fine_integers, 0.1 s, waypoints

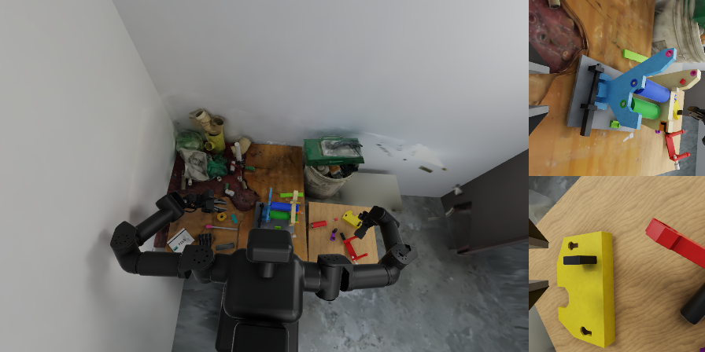R 399 -579 57, 28 -16 -95, 55 84 2, 30. L 339 251 221, 15 -76 -63, -98 -20 0, 30. Camera -85 14 1424, 47 2 -88, 9 -100 2
39909,-57875,5671,8128,27049,-1012,2953,33888,25103,22103,18787,-15371,8961,2968

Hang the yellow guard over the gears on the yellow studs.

39591,-58760,5659,7928,27005,-1375,3022,33865,25130,22067,18746,-15465,8967,2962
